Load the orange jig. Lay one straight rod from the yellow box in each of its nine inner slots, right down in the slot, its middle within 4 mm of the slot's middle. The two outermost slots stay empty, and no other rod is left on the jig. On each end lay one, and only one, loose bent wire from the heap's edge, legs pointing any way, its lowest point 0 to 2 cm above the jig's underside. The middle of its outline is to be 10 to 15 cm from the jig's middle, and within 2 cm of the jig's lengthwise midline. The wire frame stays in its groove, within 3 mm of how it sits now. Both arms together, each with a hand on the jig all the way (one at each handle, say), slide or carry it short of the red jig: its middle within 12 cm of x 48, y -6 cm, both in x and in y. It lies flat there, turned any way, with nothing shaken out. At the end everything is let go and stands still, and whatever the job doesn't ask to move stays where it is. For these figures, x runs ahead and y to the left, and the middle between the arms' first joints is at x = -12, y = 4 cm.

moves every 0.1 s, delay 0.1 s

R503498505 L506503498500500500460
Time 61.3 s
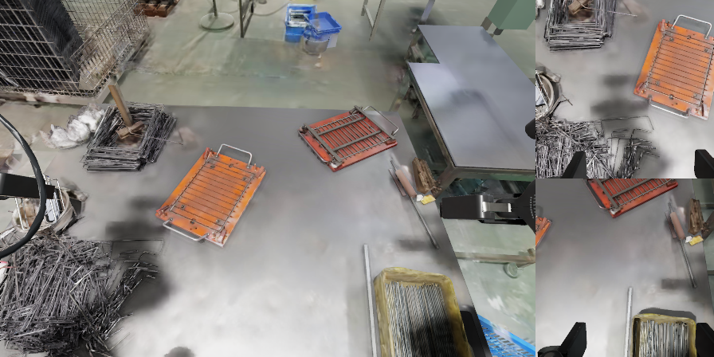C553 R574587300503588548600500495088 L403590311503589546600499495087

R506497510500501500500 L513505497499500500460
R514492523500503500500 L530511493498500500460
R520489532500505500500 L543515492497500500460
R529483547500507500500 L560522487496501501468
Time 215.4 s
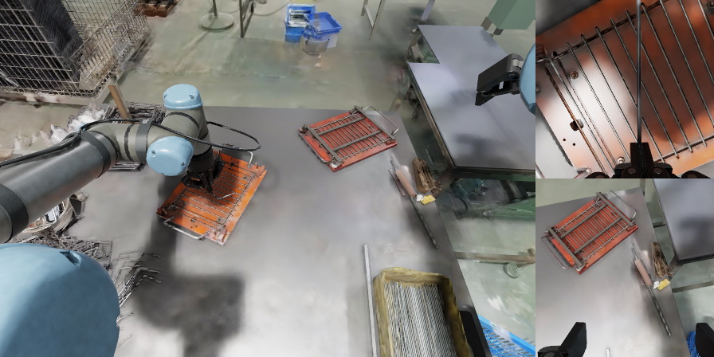C553 R598572342512588546597500475088 L459667370501600497571501570003

L543501563502476501497
L540506560501477501497
L536511555501479500497
L524520537500486500497
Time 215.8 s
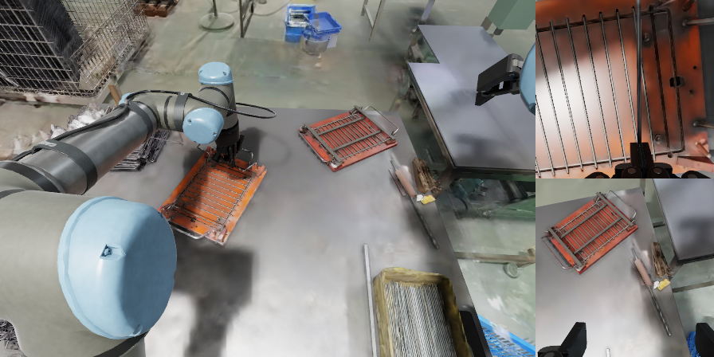C553 R598572342512588546597500475088 L471668390500600500551500586003

L516525522500492500497
L505523507500497500497
L503517504
L500509500
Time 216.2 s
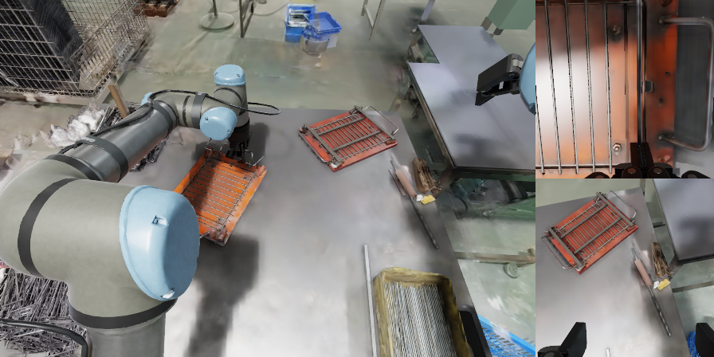C553 R598572342512588546597500475088 L477676398501600500542500591003

L499506499
L499502500
L499502500
hold
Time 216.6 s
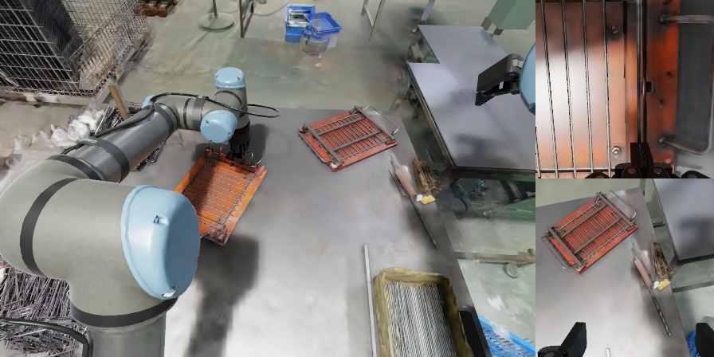C553 R598572342512588546597500475088 L477677398501600500542500591003

hold
hold
L500507500
L500514500
L501522499
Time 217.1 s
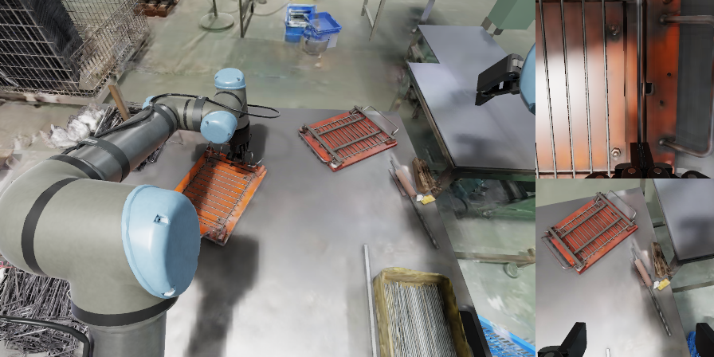C553 R598572342512588546597500475088 L477678398501600500542500591003

L501524498
L501519498
L501513499
L501506500
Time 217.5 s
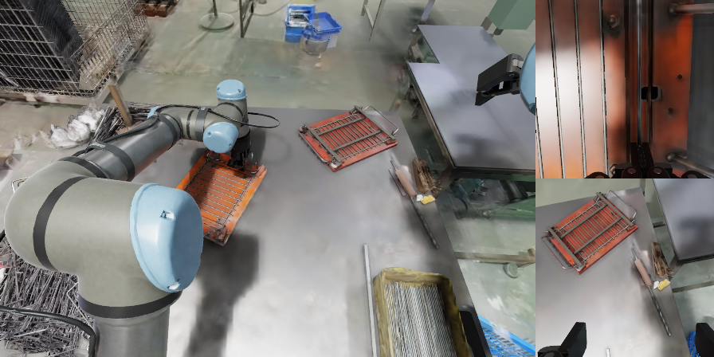C553 R598572342512588546597500475088 L477686398501600500542500591003

L501504499
L501502499
L501502499
hold
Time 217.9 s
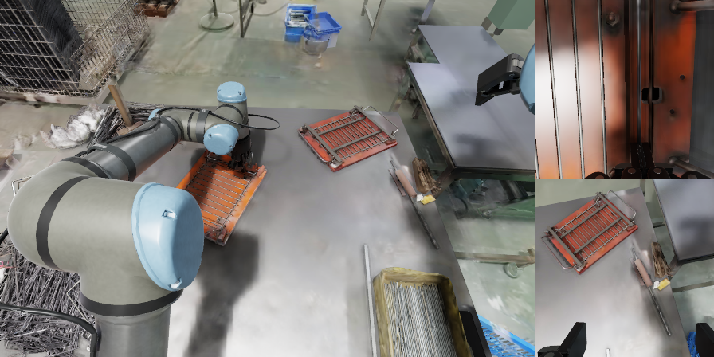C553 R598572342512588546597500475088 L477687397501600500542500591003

hold
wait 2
L500500500500500501514
L500500500500500501508
L500500500500500500508
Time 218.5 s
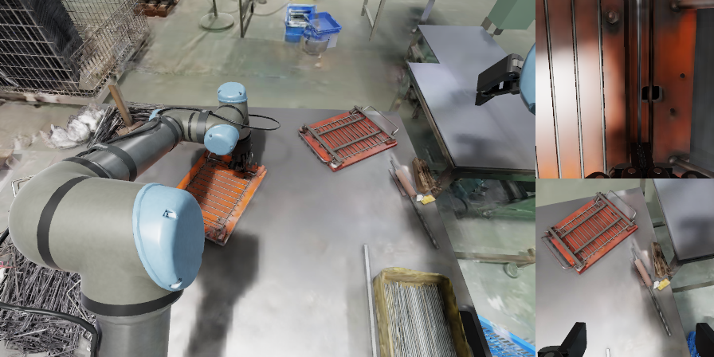C553 R598572342512588546597500475088 L477687397500600500542500591008

hold
hold
hold
hold
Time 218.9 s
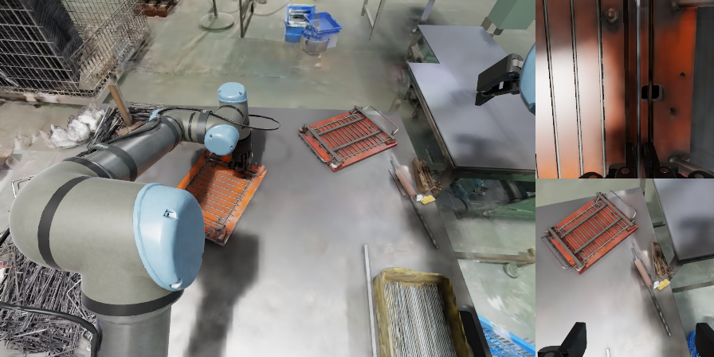C553 R598572342512588546597500475088 L477687397500600500542500591010

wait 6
L500495500
L500490500
L500479500
L500470501
L500472501
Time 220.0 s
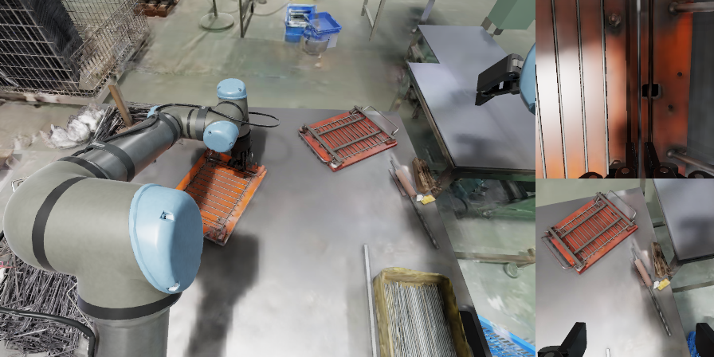C553 R598572342512588546597500475088 L477681397500600500542500591010

L500479501
L500490501
L500495501
hold
